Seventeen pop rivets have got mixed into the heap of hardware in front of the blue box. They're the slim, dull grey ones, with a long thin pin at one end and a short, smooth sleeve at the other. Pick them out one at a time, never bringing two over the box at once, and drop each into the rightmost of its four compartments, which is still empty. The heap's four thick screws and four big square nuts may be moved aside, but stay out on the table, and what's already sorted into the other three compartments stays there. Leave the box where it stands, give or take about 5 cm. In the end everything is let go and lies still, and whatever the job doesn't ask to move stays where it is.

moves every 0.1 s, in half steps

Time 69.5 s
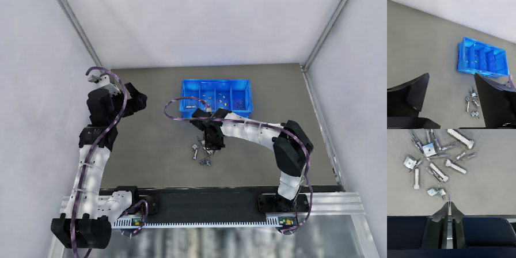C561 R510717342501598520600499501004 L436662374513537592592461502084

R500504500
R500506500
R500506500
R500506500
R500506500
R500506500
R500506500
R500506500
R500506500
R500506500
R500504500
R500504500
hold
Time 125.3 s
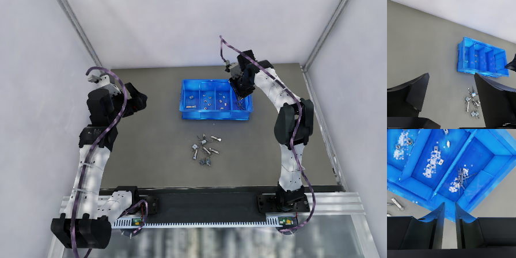C561 R543707404480592535585498553017 L436662374513537592592461502084

R413498392478414486500
R419498398482414486500
R424502403486416485500
R426508405486416485500
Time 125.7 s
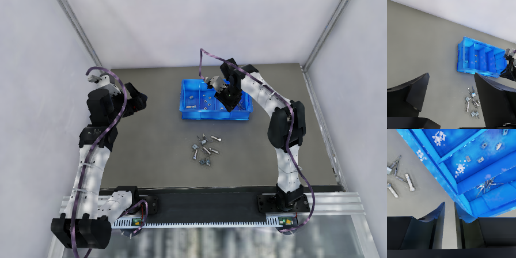C561 R530709390477596517557498582017 L436662374513537592592461502084

R430520405488416483500
R434530402488416481500
R440544402488418479500
R444550405490418477500
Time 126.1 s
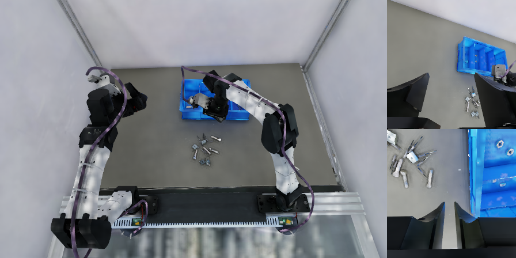C561 R516712376480598505515498599017 L436662374513537592592461502084

R449560411494418477500
R453568416495420474500
R463570429498436476500
R466564447498452482500
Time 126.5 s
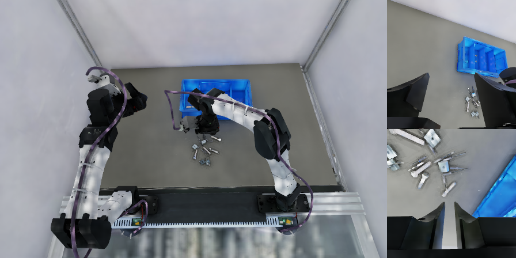C561 R509720363489599498479500598017 L436662374513537592592461502084

R481546472499470488500
R493530487499484492500
R501520494497492494500
R503516492497496494500
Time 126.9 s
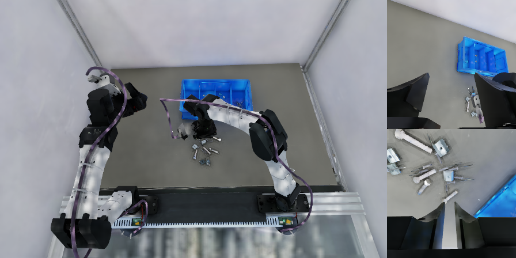C561 R506723362490600498471499596017 L436662374513537592592461502084

R505516489495496494500
R505514489495496492500
R505514489495496494500
R503512490495498494500
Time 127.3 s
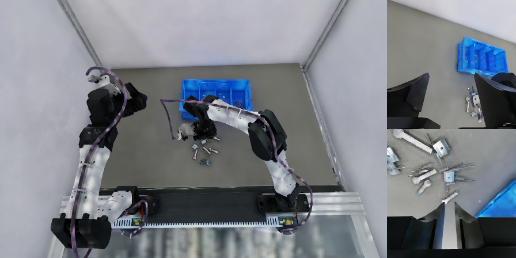C561 R507724361492600498470500595017 L436662374513537592592461502084

R501504492
R501500494
R502498496
R502498498
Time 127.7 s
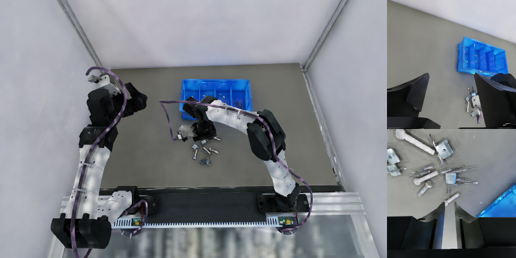C561 R507725361493600497469501595017 L436662374513537592592461502084

hold
hold
hold
hold
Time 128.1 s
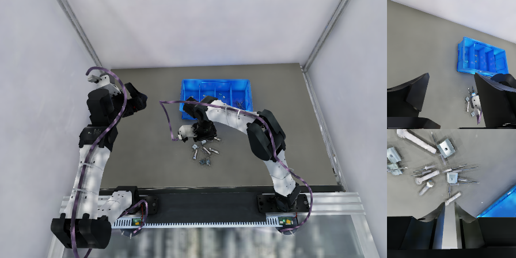C561 R507725360493600496469502595017 L436662374513537592592461502084

R498498502
R498496502
R496496502
R498496502
R498496502
R498496502
R498498502
R498498502
R498498502
R498512500
R500526500
R502540498
R504554496
R505556493
R502548498
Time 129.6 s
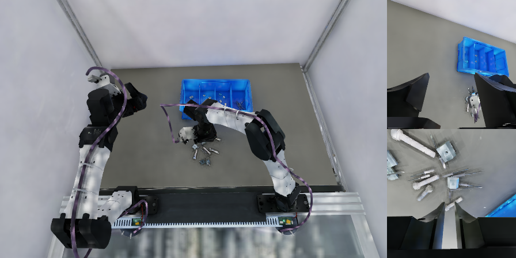C561 R507730360493600496469502595017 L436662374513537592592461502084

R502538498
R502532498
R506528495
R506528495
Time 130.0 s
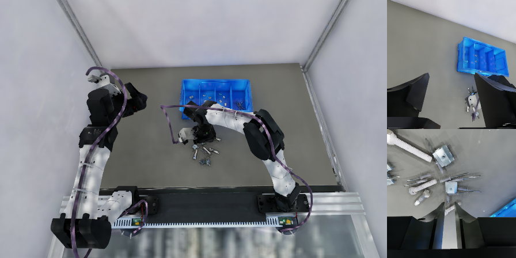C561 R507732361492600497469500595017 L436662374513537592592461502084

R507528493
R507528493
R509526491
R509522493
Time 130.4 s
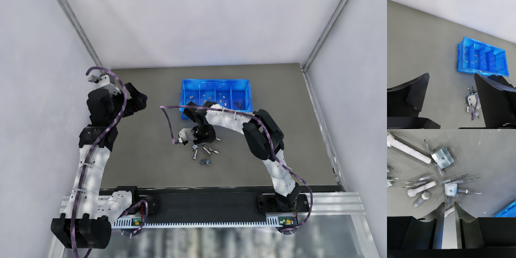C561 R507732361492600497469500595017 L436662374513537592592461502084

R509520493
R507520493
R507520493
R507518493
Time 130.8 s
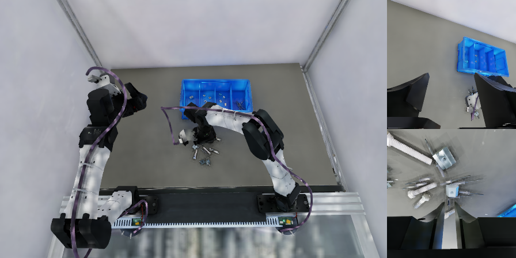C561 R507734360493600497469501595017 L436662374513537592592461502084

R506512495
R502504498
hold
hold
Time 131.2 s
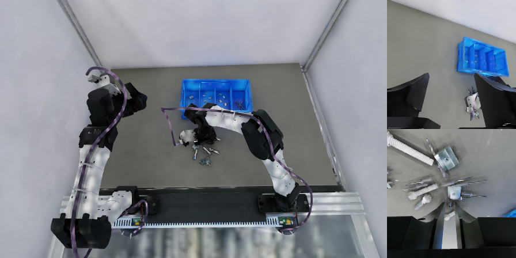C561 R508735360494600496469502595017 L436662374513537592592461502084

R500502500500498500482
R500502500500498500482
R502502498500500500489
R504502496498500500495
